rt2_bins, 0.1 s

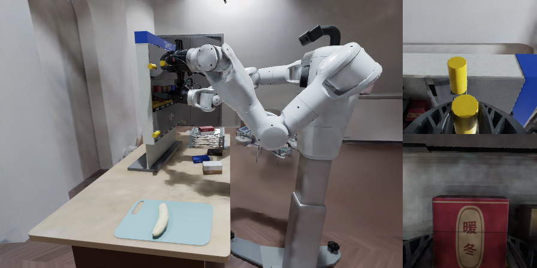R 707 -76 360, 100 0 9, 0 -100 1, 55. L 610 91 497, 87 -50 0, 0 0 100, 20. Camera 317 903 447, 17 -95 -27, -98 -17 0

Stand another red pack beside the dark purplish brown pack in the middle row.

0 128 128 128 128 128 128 118 128 128 128 128 128 128 208
